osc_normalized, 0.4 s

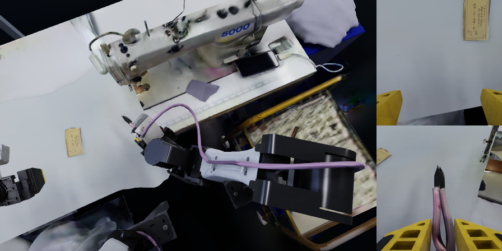R 273 64 68, 76 40 -51, 43 -90 -7, 21. L 264 375 145, 29 -7 -95, -18 -98 2, 73. Camera 106 -7 704, 20 -9 -98, -41 -91 0

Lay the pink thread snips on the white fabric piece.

[0.099, 0.365, -0.100, -0.008, -0.012, -0.002, 0.67, 0.000, 0.000, 0.000, 0.000, 0.000, 0.000, -0.57]
